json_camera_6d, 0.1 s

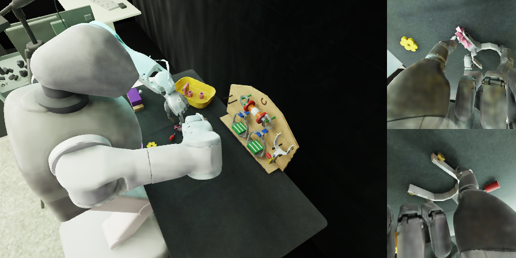R 6 34 1144, 0 64 77, -44 69 -57, 70, tips -59 -57 202, -58 -142 201, -27 -79 96, -7 -82 91, 12 -87 82. L -85 -35 1132, 0 63 78, 91 33 -27, 27, tips -51 76 195, -49 112 194, -26 79 97, -7 82 92, 11 86 82. Camera 926, 0 -63 -78
{"right": {"position": [0.006, 0.034, 1.144], "rotation": [0.899, 0.338, -0.278, -0.437, 0.692, -0.575], "gripper": 0.070, "thumb": [-0.059, -0.057, 0.202], "index": [-0.058, -0.142, 0.201], "middle": [-0.027, -0.079, 0.096], "ring": [-0.007, -0.082, 0.091], "little": [0.012, -0.087, 0.082]}, "left": {"position": [-0.085, -0.035, 1.132], "rotation": [0.424, -0.701, 0.573, 0.906, 0.331, -0.265], "gripper": 0.027, "thumb": [-0.051, 0.076, 0.195], "index": [-0.049, 0.112, 0.194], "middle": [-0.026, 0.079, 0.097], "ring": [-0.007, 0.082, 0.092], "little": [0.011, 0.086, 0.082]}}

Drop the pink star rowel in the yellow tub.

{"right": {"position": [0.005, 0.034, 1.144], "rotation": [0.899, 0.338, -0.278, -0.437, 0.691, -0.576], "gripper": 0.027, "thumb": [-0.059, -0.057, 0.202], "index": [-0.058, -0.142, 0.201], "middle": [-0.027, -0.079, 0.096], "ring": [-0.007, -0.082, 0.091], "little": [0.012, -0.087, 0.082]}, "left": {"position": [-0.083, -0.027, 1.139], "rotation": [0.424, -0.701, 0.573, 0.905, 0.332, -0.264], "gripper": 0.030, "thumb": [-0.050, 0.077, 0.194], "index": [-0.049, 0.111, 0.194], "middle": [-0.026, 0.079, 0.097], "ring": [-0.007, 0.082, 0.092], "little": [0.011, 0.086, 0.082]}}
